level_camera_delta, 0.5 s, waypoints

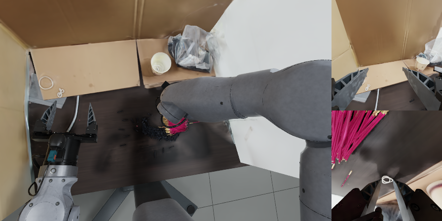R 203 701 156, 26 91 33, -78 0 63, 26. L -142 517 65, 3 29 96, 100 1 -3, 83. Camera 713, 21 97 11, 98 -21 0

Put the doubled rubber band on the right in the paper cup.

R496464492500500499474
